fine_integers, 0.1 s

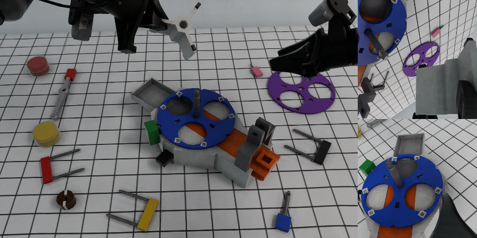R 462 -129 202, 38 76 -53, 81 -55 -20, 36. L 480 82 272, 43 -51 -74, 82 -12 56, 6. Camera 17 48 581, 64 1 -77, -1 -100 -2
46159,-12931,20196,-21065,-9686,-10098,3556,48042,8242,27213,19336,14359,516,599

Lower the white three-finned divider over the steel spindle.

46158,-12931,20191,-21076,-9684,-10097,3546,46414,7493,26395,17913,16109,-1622,0
